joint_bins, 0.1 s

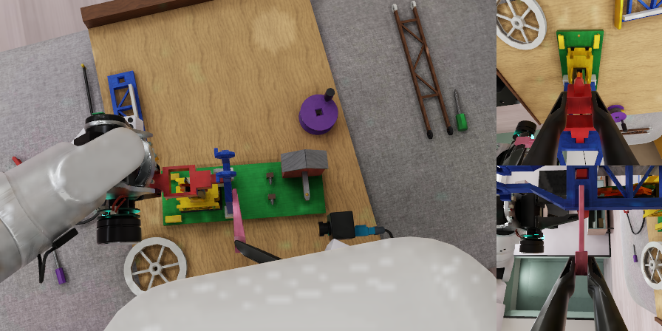R joints 1 -25 48 -20 99 5 1, 192 17 154, 60 80 0, 0 0 -100, 9. L joints -109 34 -125 2 102 35 -37, 288 103 160, -3 -20 -98, 99 -12 -1, 20. Camera 163 17 781, 19 -4 -98, -20 -98 0

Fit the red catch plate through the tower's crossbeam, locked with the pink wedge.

128 128 128 128 128 128 128 0 128 127 128 128 127 128 128 0
